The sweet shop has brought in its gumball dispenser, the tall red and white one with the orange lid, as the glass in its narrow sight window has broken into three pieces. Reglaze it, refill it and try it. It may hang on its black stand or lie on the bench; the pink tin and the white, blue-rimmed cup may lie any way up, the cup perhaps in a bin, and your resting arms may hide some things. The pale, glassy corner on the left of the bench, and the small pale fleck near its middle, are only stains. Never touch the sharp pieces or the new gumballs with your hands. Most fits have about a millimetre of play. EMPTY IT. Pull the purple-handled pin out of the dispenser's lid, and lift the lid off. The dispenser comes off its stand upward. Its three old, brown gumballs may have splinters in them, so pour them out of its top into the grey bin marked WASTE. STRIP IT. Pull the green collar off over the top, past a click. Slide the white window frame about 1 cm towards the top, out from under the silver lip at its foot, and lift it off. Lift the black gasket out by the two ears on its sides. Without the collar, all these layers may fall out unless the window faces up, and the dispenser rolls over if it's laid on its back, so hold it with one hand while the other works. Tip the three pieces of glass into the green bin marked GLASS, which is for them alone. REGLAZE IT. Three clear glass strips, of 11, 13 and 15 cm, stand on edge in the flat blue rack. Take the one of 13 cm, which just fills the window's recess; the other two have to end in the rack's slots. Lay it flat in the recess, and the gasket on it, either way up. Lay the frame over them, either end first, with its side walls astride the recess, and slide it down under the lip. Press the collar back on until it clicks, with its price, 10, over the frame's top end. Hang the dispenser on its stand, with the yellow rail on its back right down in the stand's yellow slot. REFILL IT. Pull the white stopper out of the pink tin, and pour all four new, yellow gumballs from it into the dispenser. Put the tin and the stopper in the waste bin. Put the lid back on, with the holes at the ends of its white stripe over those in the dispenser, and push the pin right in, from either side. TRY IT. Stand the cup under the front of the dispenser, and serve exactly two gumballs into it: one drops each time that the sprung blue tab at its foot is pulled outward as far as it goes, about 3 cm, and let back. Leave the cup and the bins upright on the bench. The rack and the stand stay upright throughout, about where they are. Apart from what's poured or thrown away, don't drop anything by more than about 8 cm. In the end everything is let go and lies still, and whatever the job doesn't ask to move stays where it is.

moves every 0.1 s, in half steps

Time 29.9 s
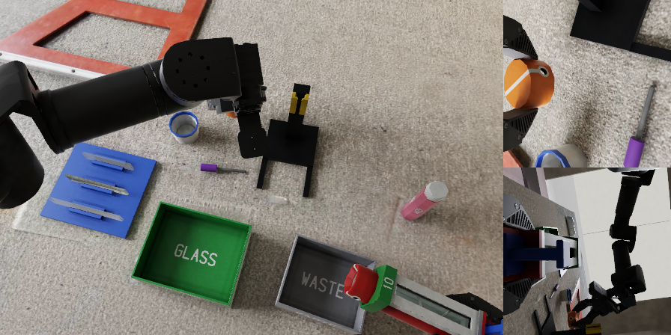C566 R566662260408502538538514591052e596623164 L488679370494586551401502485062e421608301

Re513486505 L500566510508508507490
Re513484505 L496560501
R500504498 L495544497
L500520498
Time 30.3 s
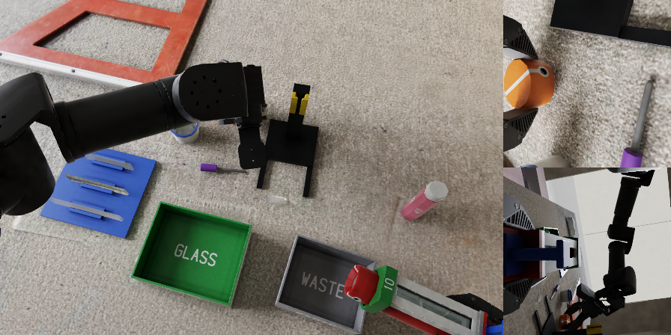C566 R566662260407502538538515591052e598621165 L488689371494584553401500488062e423611300

L498508498
hold
hold
hold
R500502500496500493490 L500502500498500500516
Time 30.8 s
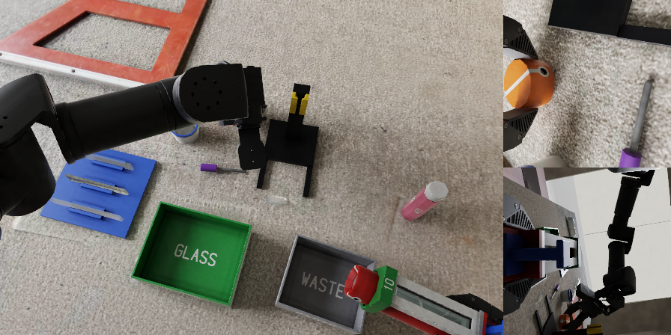C566 R566662260408503538538515591052e598620165 L488689371494585553401500488062e423611300

R500502500495500487490 L500502500498500500516
R497500497491498477490 L500500500500500500514
R497500497485498470490 L502498500500500500506
R497496495492498481490e507466484 L502500498e500500500
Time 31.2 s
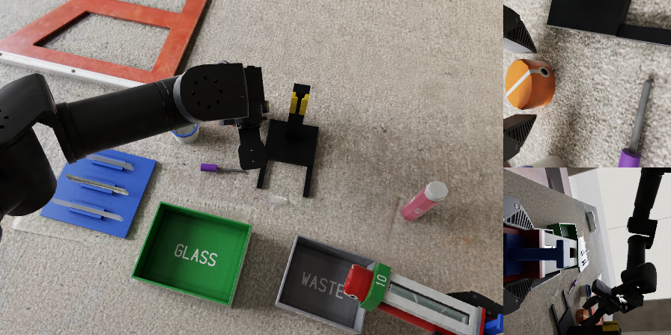C566 R567662261409520538541514590052e602612162 L488689371494585553401500488077e424611300

R493490495492498481490 L500486500
R495496497493500487490e494486483 L500486500e496494501
R498492498499498494490e489506488 L500490502e498496500
R498494498495500485490 L498484500
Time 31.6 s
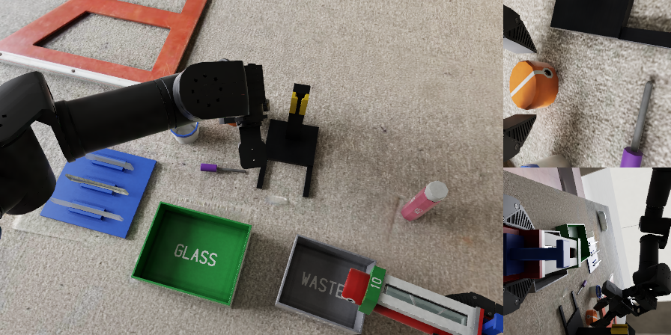C566 R566662260412529536542515589052e601609159 L488688371493585552401500488077e423610300

R497490503495500487490e493492485 L498484500e494494501
R496490499499498494490e488510490 L502488502e498496500
R496494499495500485490 L502476500
R495490503495500487490e494496489 L500478500e495492503
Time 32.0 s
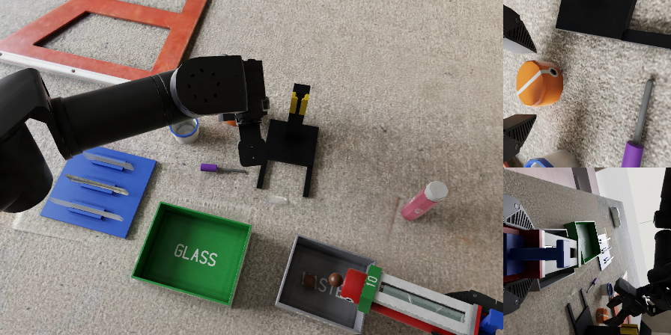C566 R565660261415538535543515589052e599608157 L488684371493585552401500488077e423609300

R492484502494498481490 L501464504
R496494501495500487490e494498491 L500478500e495492503
R491482504494498481490 L502476502
R496492501493500485490e497498495 L500488500e498494500
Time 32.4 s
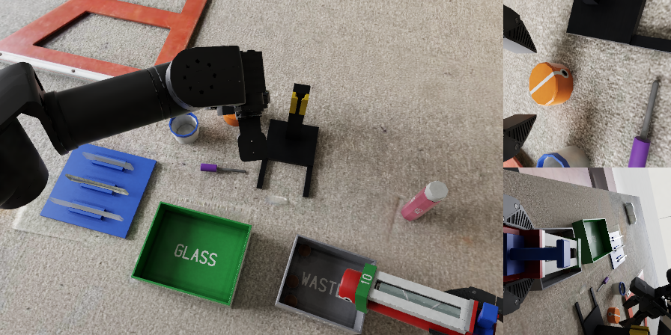C566 R564659261419550533545514588052e599606155 L488680371493585552401500488077e422607301

R488482503493498479490 L500484502
R494492501495500485490e497502497 L500488502e498496500
R487482505496498480490 L500494500
R495490503495500487490e503502503 Le498500500
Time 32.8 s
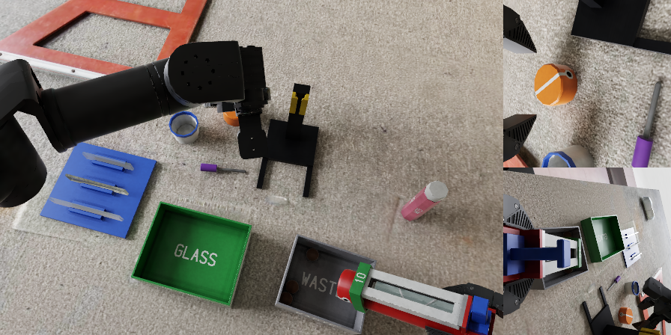C566 R563656262426560530546513588052e599605155 L488678371494585553401500488077e422607301

R487480505494498481490
R489484506489500476490
R489484504496496482490e514496516 Le500500500
R491486504497498484490
